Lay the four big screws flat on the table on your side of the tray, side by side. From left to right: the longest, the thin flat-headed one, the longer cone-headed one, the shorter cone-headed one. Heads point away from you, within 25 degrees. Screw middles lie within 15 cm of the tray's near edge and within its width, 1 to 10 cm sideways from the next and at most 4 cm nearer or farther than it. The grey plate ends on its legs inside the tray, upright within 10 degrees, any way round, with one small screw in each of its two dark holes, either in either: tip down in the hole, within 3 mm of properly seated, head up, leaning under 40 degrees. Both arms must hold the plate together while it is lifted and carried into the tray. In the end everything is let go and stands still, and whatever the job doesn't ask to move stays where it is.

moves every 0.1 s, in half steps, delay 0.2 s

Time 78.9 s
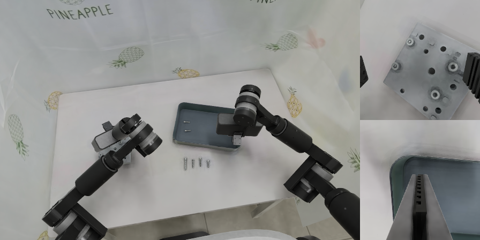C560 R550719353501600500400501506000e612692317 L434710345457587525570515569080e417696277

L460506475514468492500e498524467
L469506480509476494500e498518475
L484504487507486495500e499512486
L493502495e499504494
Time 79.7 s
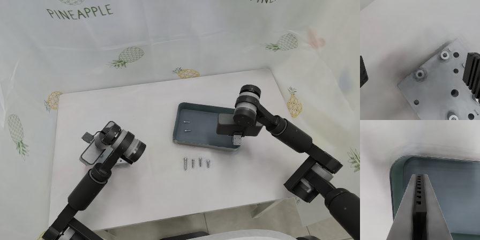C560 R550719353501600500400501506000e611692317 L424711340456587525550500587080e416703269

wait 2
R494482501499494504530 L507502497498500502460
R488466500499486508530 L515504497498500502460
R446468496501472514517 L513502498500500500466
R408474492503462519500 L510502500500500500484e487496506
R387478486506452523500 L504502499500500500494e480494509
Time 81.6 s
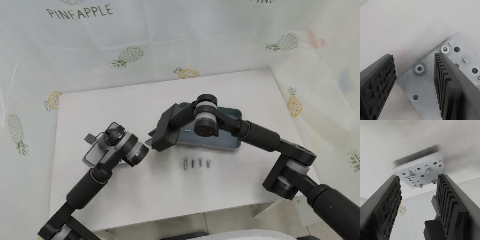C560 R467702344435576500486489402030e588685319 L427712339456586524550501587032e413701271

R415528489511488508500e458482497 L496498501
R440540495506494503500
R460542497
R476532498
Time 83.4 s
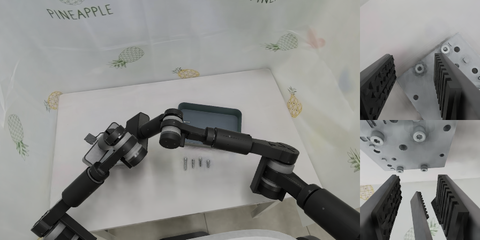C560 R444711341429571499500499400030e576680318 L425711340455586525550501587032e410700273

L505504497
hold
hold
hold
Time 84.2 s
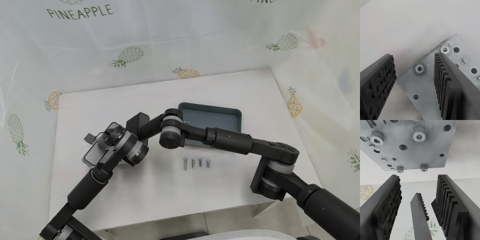C560 R444711341429571499500499400030e576680318 L426712339456586524550501587032e414702270

hold
R500520500 L497518504
R498540500 L495538505
R498550498 L491548503
R498554498 L489554502500502500500
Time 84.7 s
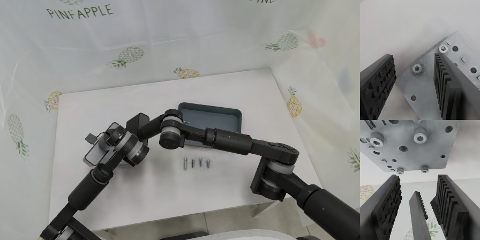C560 R444715342429570499500499400030e576681317 L426715340456587525550501587032e414703269

R499542496e508502501 L494542499e474508485
R501528496e510496510 L496528497e479502494
R504516501 L496514501
R502508498 L498508500
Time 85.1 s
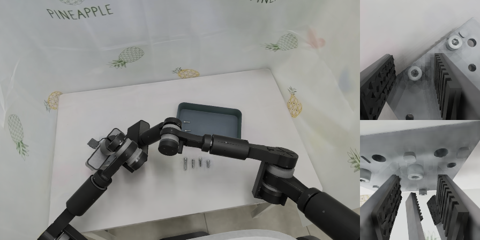C560 R443724341429571499500499400030e576683316 L425724340457587525551500586032e411705265

R502504498500502500476 L498502500500498500475
R500502500500502500476 L500500498500498500475
R500500500500500500492 L500500500500500500490
R500500498500500500494 L500500500500500500494
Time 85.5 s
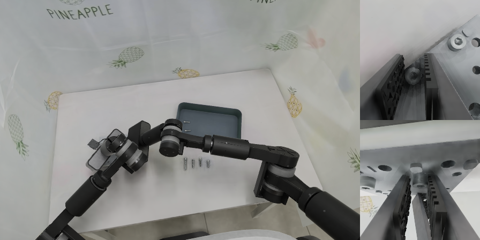C560 R443724341429570500499499400012e577683316 L425725340456586525550501586013e410705265

R500500498500500500494 L500500500500500500494
R500500500500500500494 L500500500500500500494
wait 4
R500480500500506500490 L499480504500506500490
R498460498500510500490 L497460506500512500490
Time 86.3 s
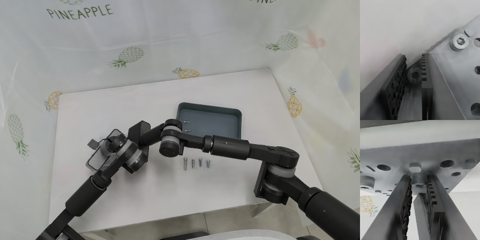C560 R443724341429570500499499400012e577683316 L425725340456586525550501586012e409705266

R507436497502524500490 L507434518502526500490
R518418499502538500490 L521416530502538500490
R546444504502542502490e528512503 L553440544502544500490
R573472513500544502490e545524498 L580470553502548500490
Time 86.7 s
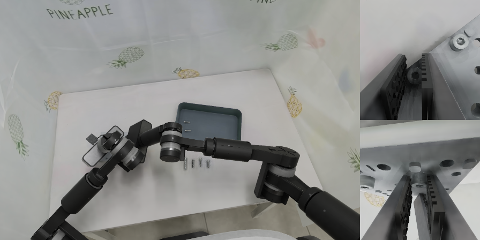C560 R445712341431571514479499402012e579684316 L427713343462587532566501575012e408702270

R590494522500546500490 L592488553500548500490
R586500519500546500490 L596494554500548500490e504468537
R582504517500548500490 L598496554502548500490e501466539
R580502518500548500490e517522485 L596496556502548500490
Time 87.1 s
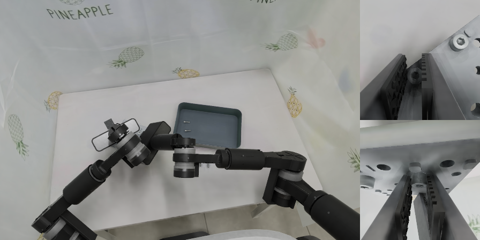C560 R463709346441571538445499416012e585689314 L447710354477587544589500546012e410696277

R578504518498548500490e512512490 L598496552500550500490
R579500524500548500490 L600494552500550500490
R577498524500548500490 L603496551502548502490
R577500524500548500490 L605494549502548502490
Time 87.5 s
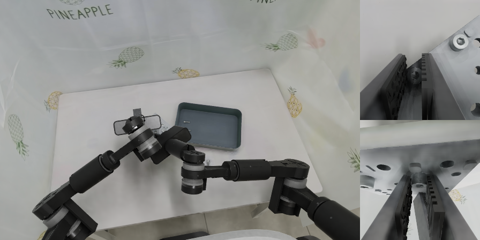C560 R481709352460571558418500443012e588694310 L470710366497587549600499508012e413688285

R579500526500548500490 L611494548500550502490e524440547
R582500529500548500490e502498502 L615494549502548500490e530432550
R587500534500548500490e508494510 L616492553504546501490
R595498539502546500490 L621494550502546502490
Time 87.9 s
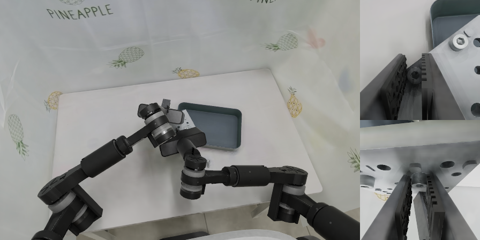C560 R500709358485571569402500479012e588696307 L495710375516587547595499470012e421678293

R595500537500542502490 L626492545502544502490
R597502538500540500490 L624494542502540502490e597408525
R568522526500526500490 L588518530502524502490e561416523
R540544515500512500490e535508500 L547536521502510502490
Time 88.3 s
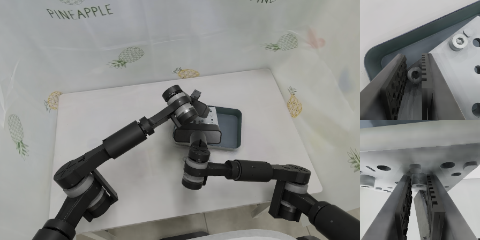C560 R521709366509571570401500513012e591697307 L522711384532587538579498439012e434664299

R521558506e531510497 L513548517504504503490
R508558503 L494554509503502505490
R502546498 L496546501
R501532496 L493528503
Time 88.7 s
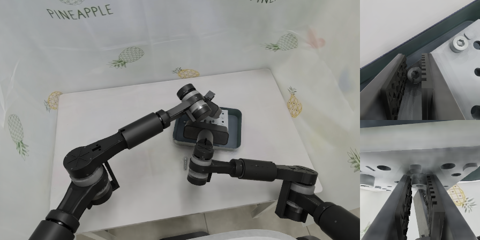C560 R526719369513570570402499519012e596699307 L529720387533587537577498436012e441654301

R500518498 L495514503
R500510498 L497510504
R500506498 L495504503
R500500500 L500500500
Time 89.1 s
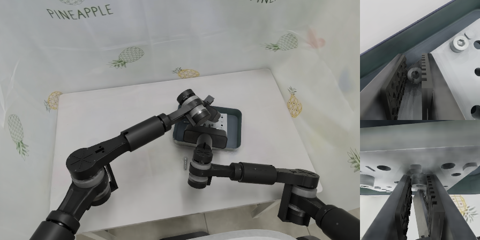C560 R526723369513570570402500518012e597700305 L529724387533587537577498436012e442655301

R500500500 L500500500
L500490500
L498490502
L497496504
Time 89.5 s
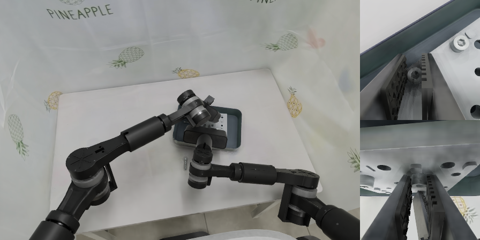C560 R526723369513570570402499518012e597700305 L529724386532587537577499436012e442655301

hold
hold
R500500500500500500518 L498498502500500500518
R500500500500500500518 L498498502500500500519
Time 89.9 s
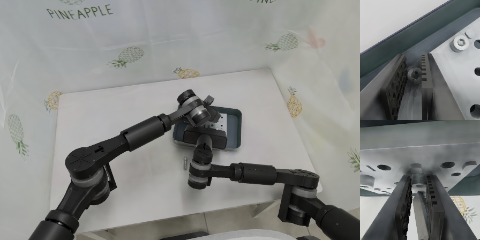C560 R526723368513570570402499518012e597700305 L529724386532587537577499436012e442655301

R500500500500500500509 L497498504500500500509
hold
hold
hold
